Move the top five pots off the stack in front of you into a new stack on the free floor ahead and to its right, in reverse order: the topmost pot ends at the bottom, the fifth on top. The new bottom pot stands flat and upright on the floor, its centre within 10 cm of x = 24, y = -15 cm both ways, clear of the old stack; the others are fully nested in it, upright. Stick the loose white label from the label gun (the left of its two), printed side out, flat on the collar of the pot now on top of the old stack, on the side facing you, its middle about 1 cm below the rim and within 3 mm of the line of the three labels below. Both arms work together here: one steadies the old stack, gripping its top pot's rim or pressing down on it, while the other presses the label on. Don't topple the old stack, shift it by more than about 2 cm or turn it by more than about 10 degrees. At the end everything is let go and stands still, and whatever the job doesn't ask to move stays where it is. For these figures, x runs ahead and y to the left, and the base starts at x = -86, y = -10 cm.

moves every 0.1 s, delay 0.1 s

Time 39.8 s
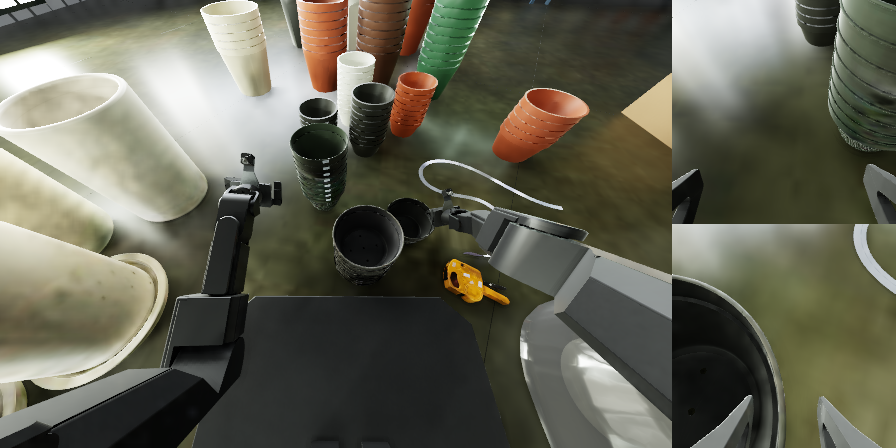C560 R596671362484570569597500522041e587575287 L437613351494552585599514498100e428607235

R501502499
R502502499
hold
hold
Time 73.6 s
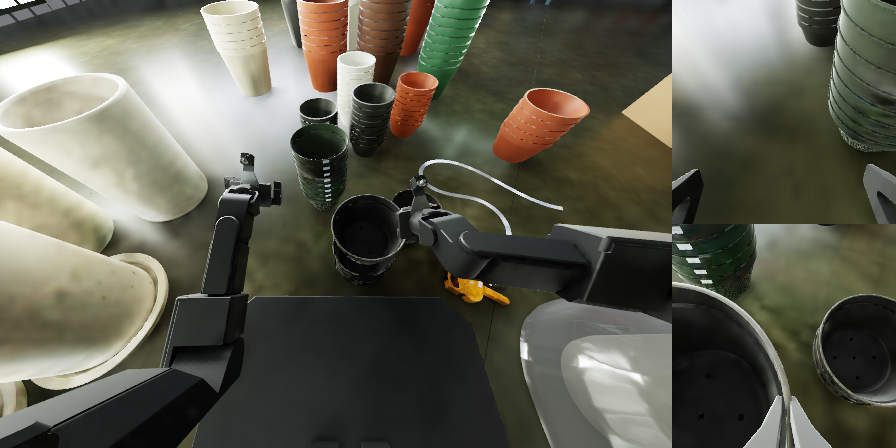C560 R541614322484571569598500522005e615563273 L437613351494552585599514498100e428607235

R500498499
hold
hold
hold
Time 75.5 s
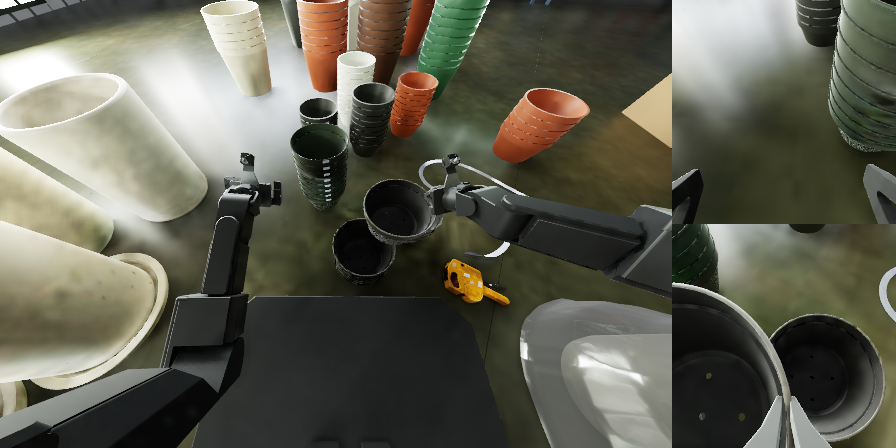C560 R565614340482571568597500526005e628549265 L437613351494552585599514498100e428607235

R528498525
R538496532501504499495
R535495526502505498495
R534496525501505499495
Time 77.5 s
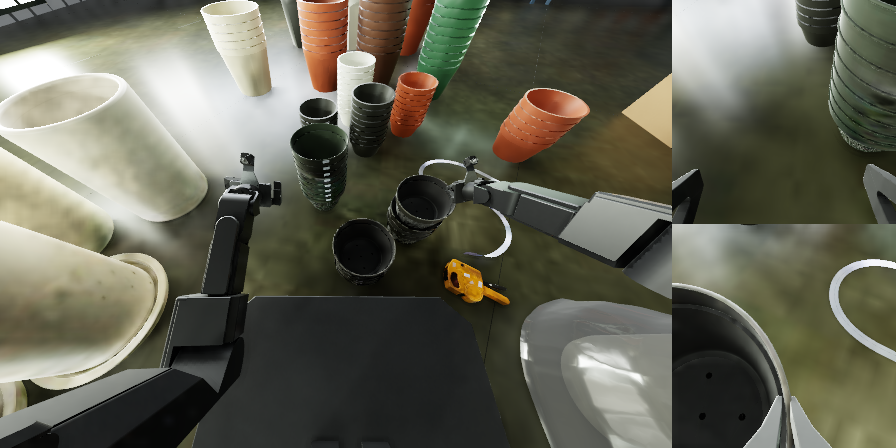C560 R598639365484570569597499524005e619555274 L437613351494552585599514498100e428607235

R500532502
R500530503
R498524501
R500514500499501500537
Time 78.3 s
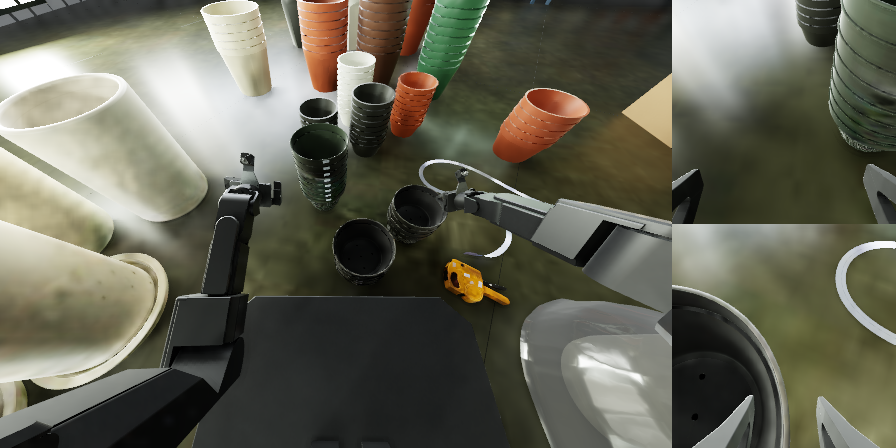C560 R599649365484570569597499524040e613561277 L437613351494552585599514498100e428607235

R494506500
R494505500
R494481497
R495457495
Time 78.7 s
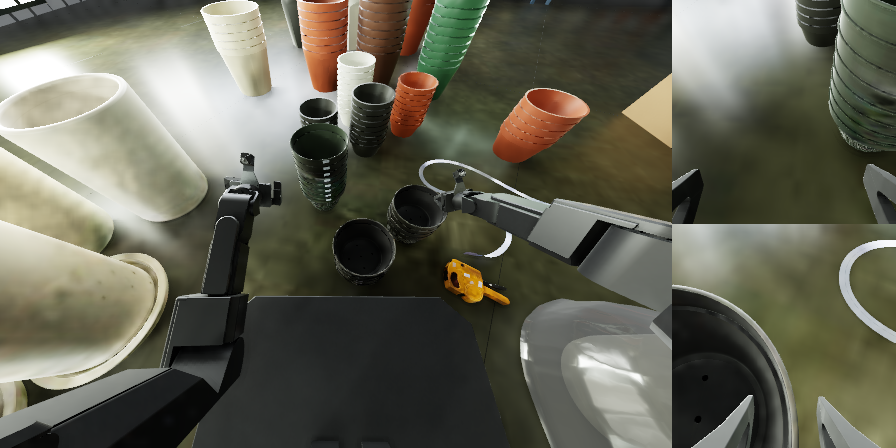C560 R597650365485571568597498523040e613561277 L437613351494552585599514498100e428607235

R481454488502498503500
R480467484503499502500
R466480479502498503500
R471490482501497503500
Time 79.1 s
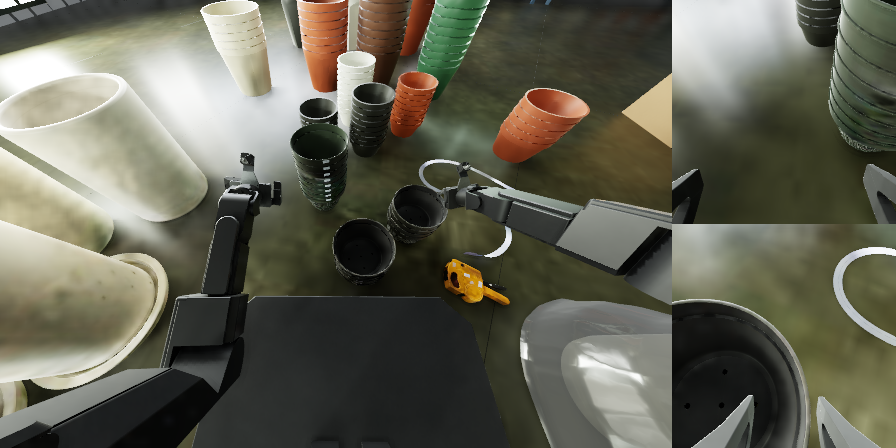C560 R592639360487571569598497522040e620556272 L437613351494552585599514498100e428607235

R475491480500497502500
R484488480
R476487474
R479491480
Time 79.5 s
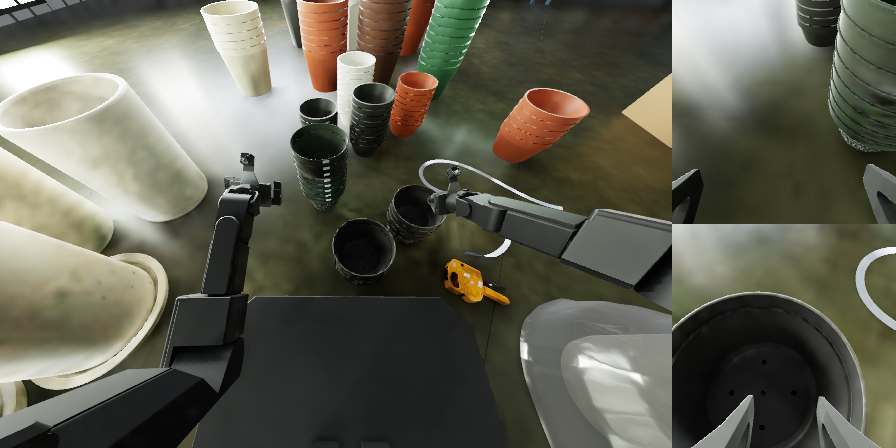C560 R581637353485571569597498522040e622557269 L437613351494552585599514498100e428607235

R478491481
R481491479
R473492472
R480494478
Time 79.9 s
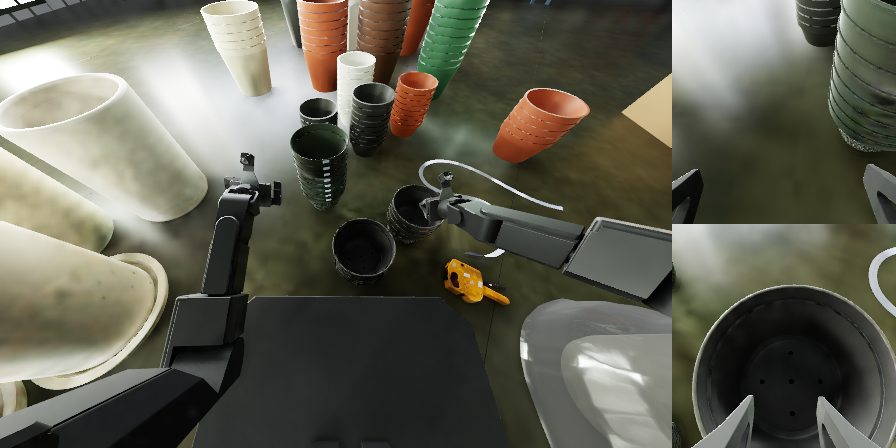C560 R572635346485571569597499522040e622558267 L437613351494552585599514498100e428607235

R480494480
R480495479
R469496472
R474498478499498502500
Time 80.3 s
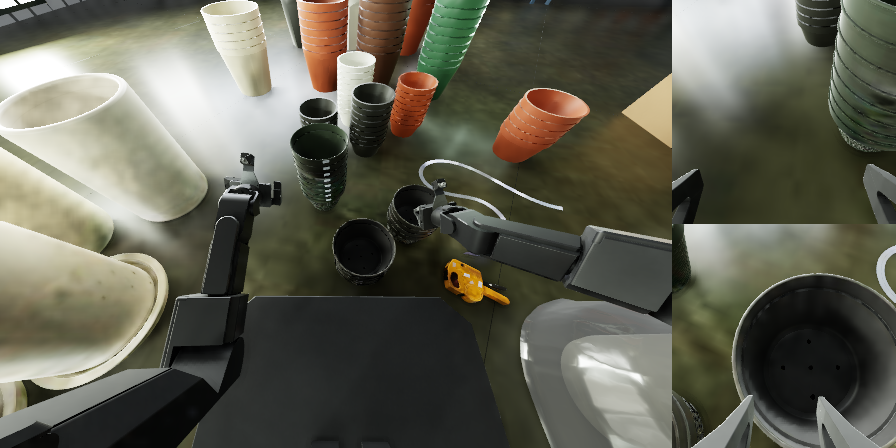C560 R566634338487571569598497521040e622560265 L437613351494552585599514498100e428607235

R469497480500497503500
R467497478
R463498472499498503500
R468499478499497503500
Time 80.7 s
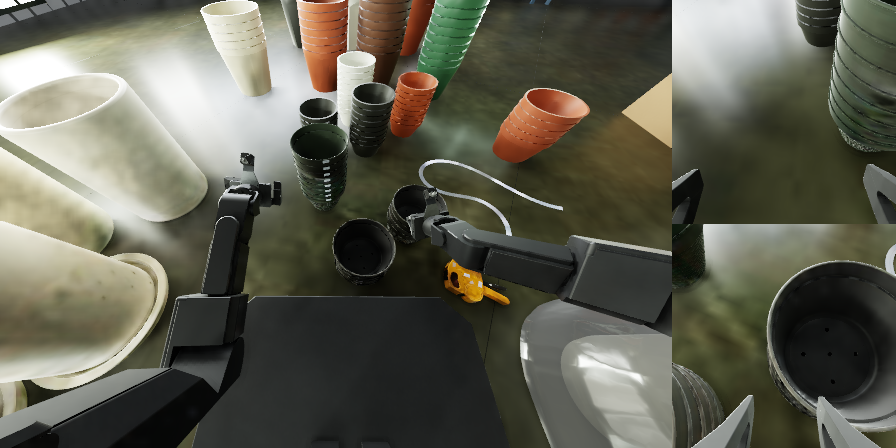C560 R558634330487571570598497521040e620564265 L437613351494552585599514498100e428607235

R474497484500497502500
R481497486
R479498484
R479498486499498503500
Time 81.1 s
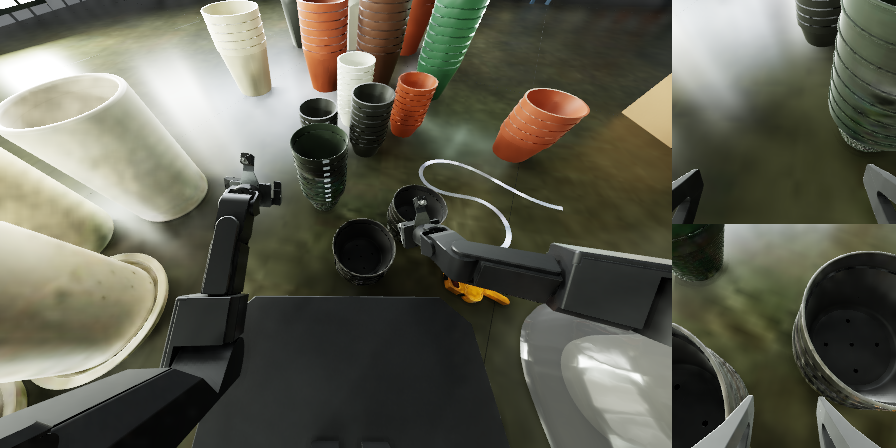C560 R550635324486571569597497522040e617568266 L437613351494552585599514498100e428607235

R484497490
R488497492
R488498492
R487498492
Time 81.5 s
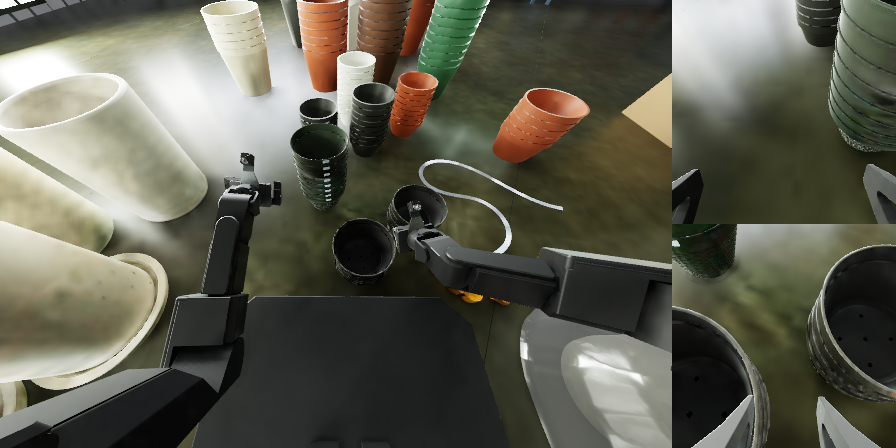C560 R546635321485571569597498523040e615570266 L437613351494552585599514498100e428607235

R488498492
R488498492
R491498494
R492497496
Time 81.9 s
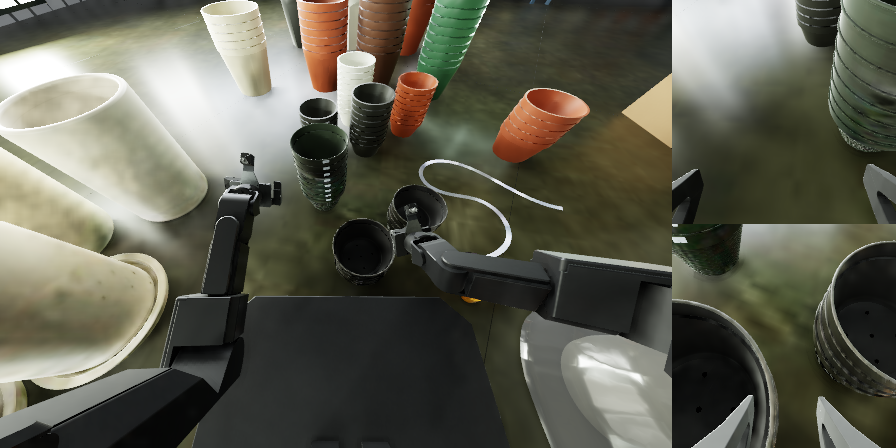C560 R544635319485571569597498523040e614572266 L437613351494552585599514498100e428607235

R495497497
R495497498
R495497498
R495497498
R496498498
R498499499
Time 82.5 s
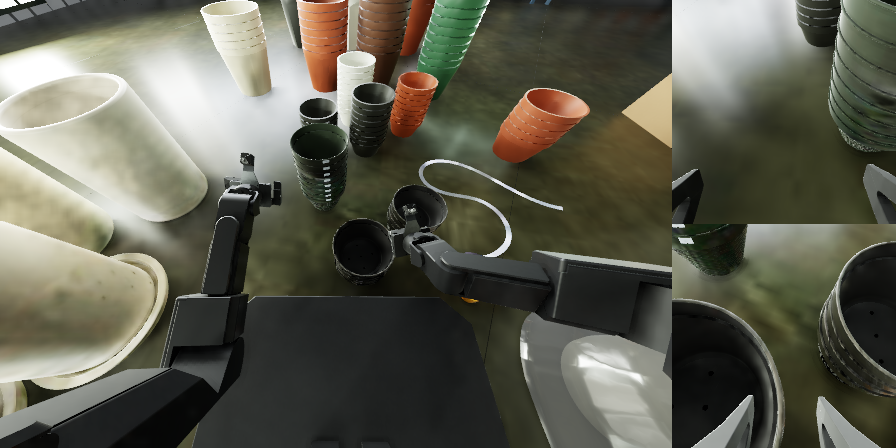C560 R542635319484571569597499523040e613572266 L437613351494552585599514498100e428607235

hold
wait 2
R497511505
R495522510
R499530509
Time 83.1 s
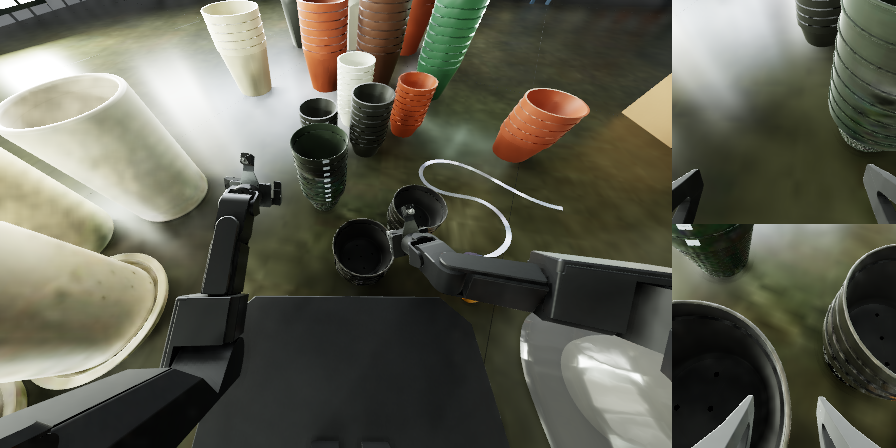C560 R540636319482570569597500525040e612573266 L437613351494552585599514498100e428607235

R507531506499503498500
R511520505500504498500
R510510506500503498500
R505502506500502499460
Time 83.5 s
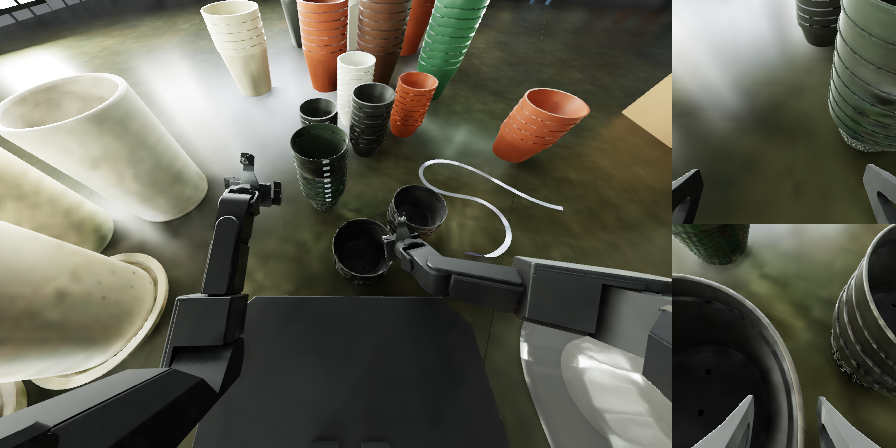C560 R540645319483571569597500525040e609577265 L437613351494552585599514498100e428607235

R505501506500502499460
R504500506500501500475
R504500506501501500494
R505501506501502499495
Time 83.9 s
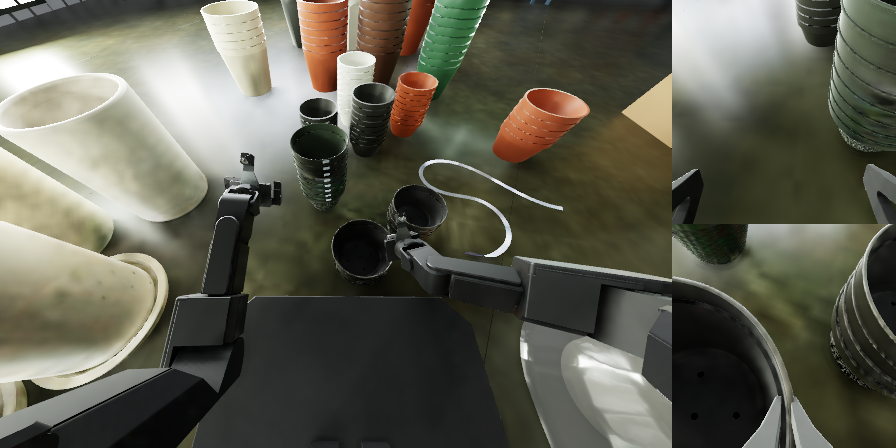C560 R540645319483571569597500524006e609578265 L437613351494552585599514498100e428607235

R504501505500502499495
R503495505
R503490503
R502484503
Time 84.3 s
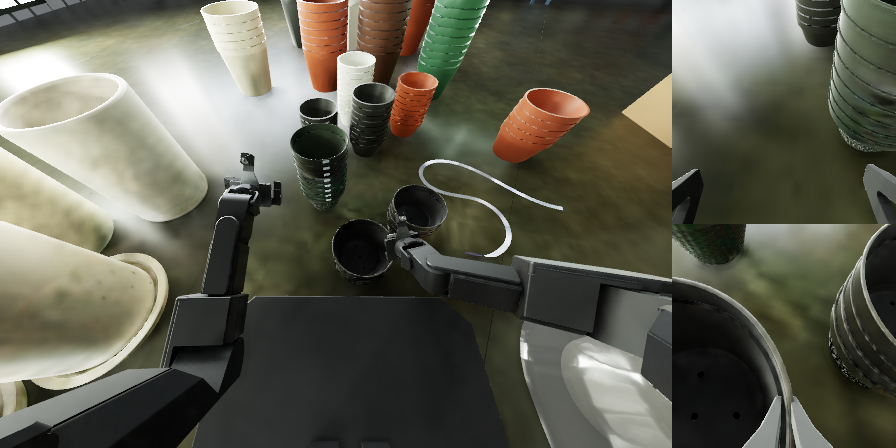C560 R540645320484571568597499523006e609577266 L437613351494552585599514498100e428607235

R501480503
R499461503
R502446502
R502435504504498501495
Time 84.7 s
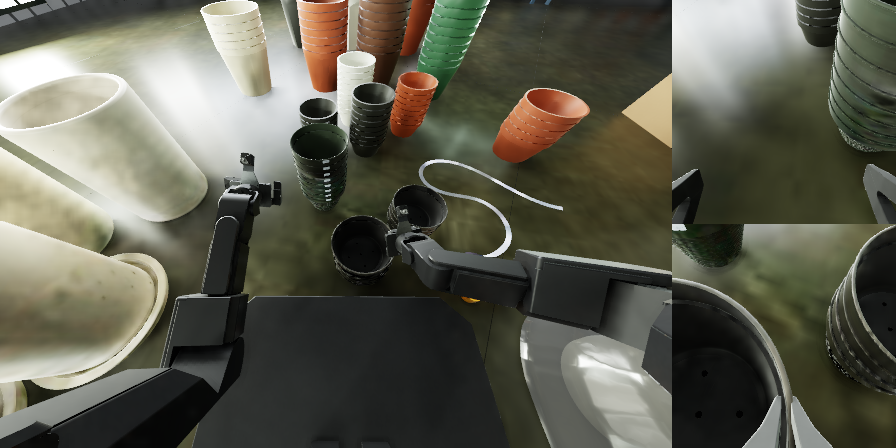C560 R540637321486573567598500521006e610574268 L437613351494552585599514498100e428607235

R500436502503497502495
R498460498502497502495
R500481498503498501495
R504497497
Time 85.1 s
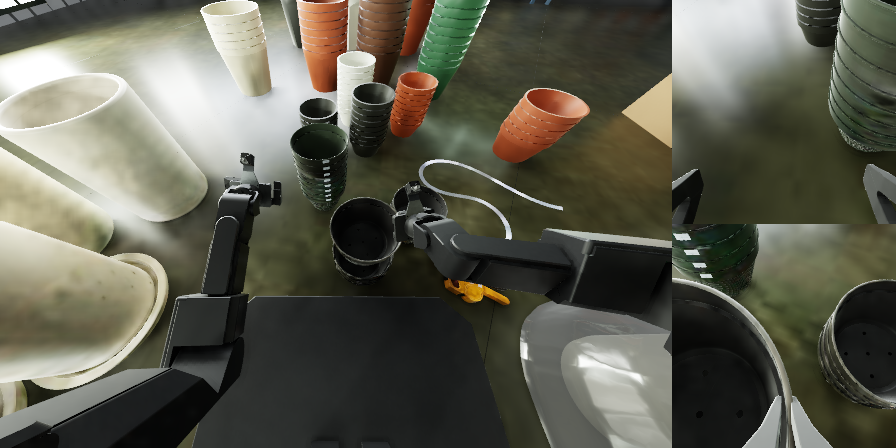C560 R539619323483571568597501523006e613566273 L437613351494552585599514498100e428607235

R504498497
R505497497
R505497497
R504498498
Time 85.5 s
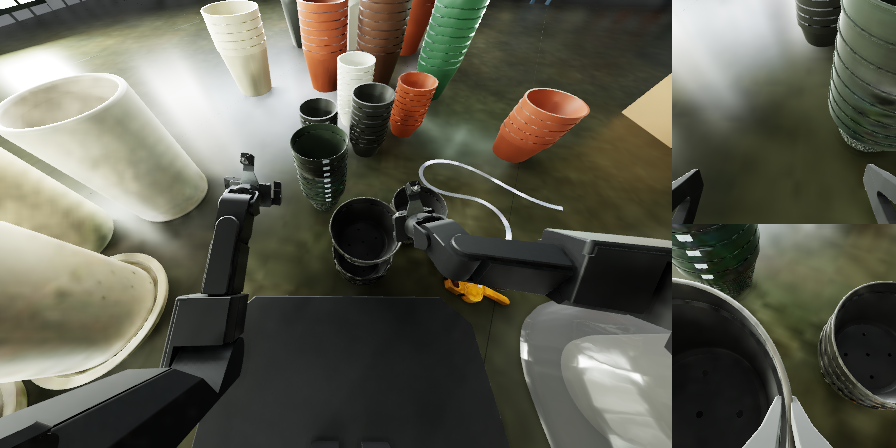C560 R539618322483571569597500523006e614566273 L437613351494552585599514498100e428607235

R502499499
hold
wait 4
R513500509
R524500518
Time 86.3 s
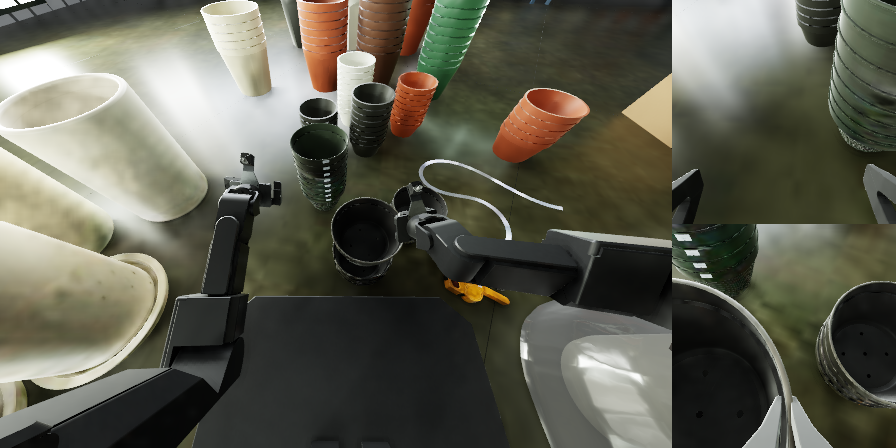C560 R540618322482570569597501525006e615564272 L437613351494552585599514498100e428607235

R539501527500504498495
R533501525501505498495
R528499524501503499495
R527497527
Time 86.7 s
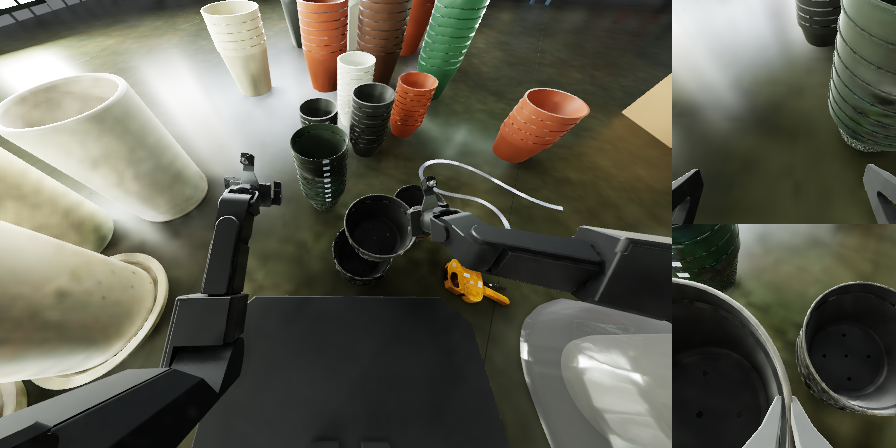C560 R549619327482572567597501525006e621559268 L437613351494552585599514498100e428607235

R538496533502503498495
R535497528502505497495
R532498526501504498495
R528498526
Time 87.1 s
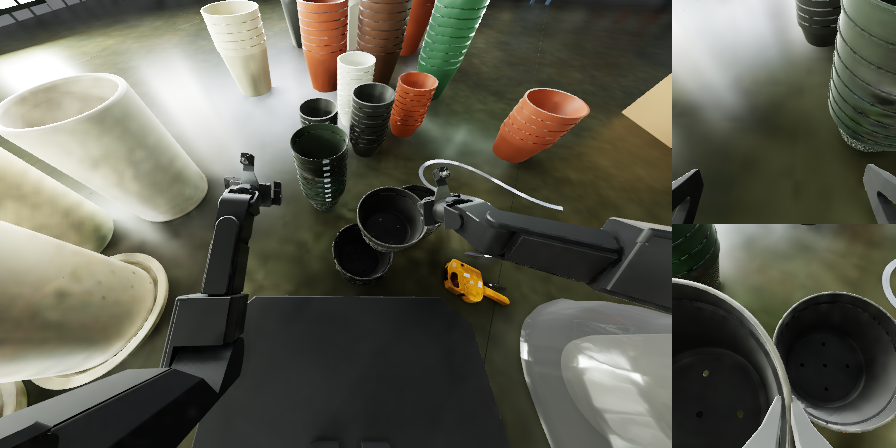C560 R559619334483572568597500525006e625554266 L437613351494552585599514498100e428607235

R538495533502504499495
R535495528502505499495
R533496526501504499495
R531497527
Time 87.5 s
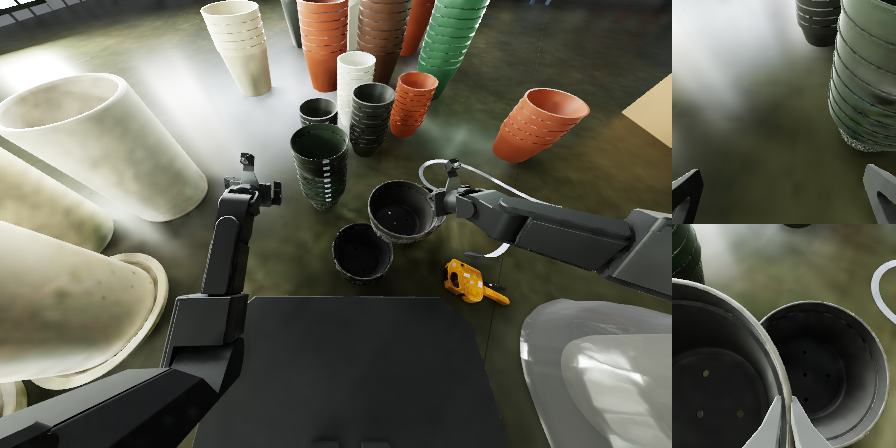C560 R568619341482572567597500526006e627551265 L437613351494552585599514498100e428607235

R539495533502504499495
R536495527502505498495
R535496525501504499495
R532496526
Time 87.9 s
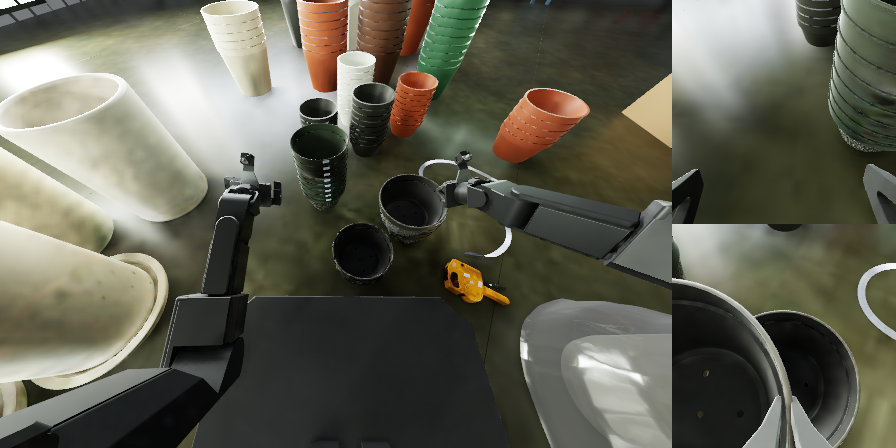C560 R578620349481572567596501527006e628548265 L437613351494552585599514498100e428607235

R541494533502505499495
R535493527502505499495
R530502524501504500495
R527510524
